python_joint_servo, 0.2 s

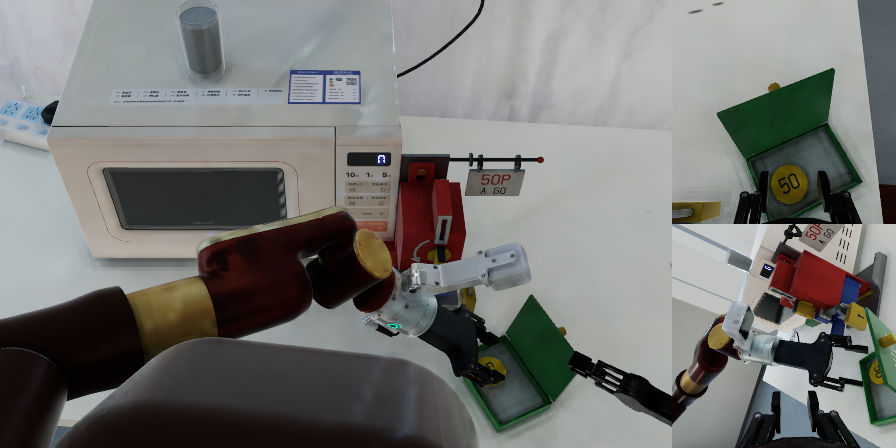R joints -24 59 8 -97 96 38 43, 397 -259 174, 54 83 -12, 31 -33 -89, 26. L joints -70 8 90 -63 -49 28 -31, 470 -181 52, 6 -70 -71, -100 -8 0, 48. Camera -46 -22 939, 63 5 -78, 8 -100 0
right.servo_j([-0.411, 1.035, 0.143, -1.698, 1.681, 0.670, 0.743])
right.gripper.move(0.026)
left.servo_j([-1.224, 0.139, 1.569, -1.100, -0.850, 0.480, -0.546])
left.gripper.move(0.048)

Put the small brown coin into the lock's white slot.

left.servo_j([-1.233, 0.115, 1.581, -1.063, -0.841, 0.474, -0.571])
left.gripper.move(0.047)
